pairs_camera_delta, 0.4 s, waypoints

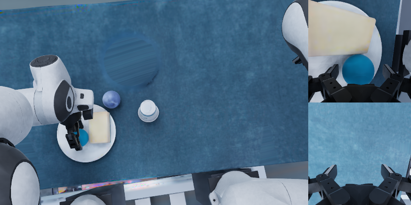R 366 -153 746, 0 23 97, 17 96 -22, 85. L -251 118 948, 8 69 72, 13 71 -69, 85. Camera 994, 0 -22 -97

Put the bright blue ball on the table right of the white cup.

R: rotation rx=+0.1 ry=+0.0 rz=+0.0 | L: position x=-4 y=-2 z=+5 rotation rx=+1.1 ry=-0.7 rz=+0.4 grip=-1
